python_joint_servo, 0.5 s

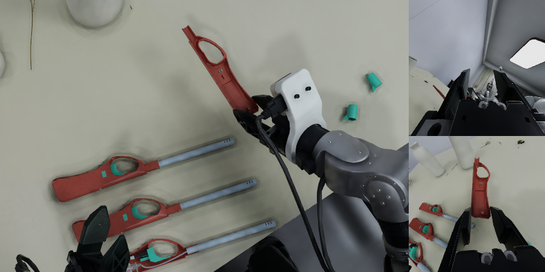R joints -12 -24 -24 -33 62 70 -15, 304 -177 65, 83 24 -51, 8 -95 -32, 31. L joints -13 41 -27 -23 -90 -13 -40, 244 49 225, 43 -64 64, -85 -4 53, 43. Camera 157 -11 827, 19 -12 -97, -54 -84 0
right.servo_j([-0.210, -0.416, -0.412, -0.573, 1.075, 1.213, -0.257])
right.gripper.move(0.031)
left.servo_j([-0.232, 0.724, -0.472, -0.402, -1.564, -0.228, -0.703])
left.gripper.move(0.043)

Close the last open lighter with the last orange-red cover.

right.servo_j([-0.113, -0.452, -0.473, -0.566, 1.160, 1.070, 0.193])
right.gripper.move(0.020)
left.servo_j([-0.274, 0.668, -0.514, -0.406, -1.514, -0.235, -0.642])
left.gripper.move(0.044)
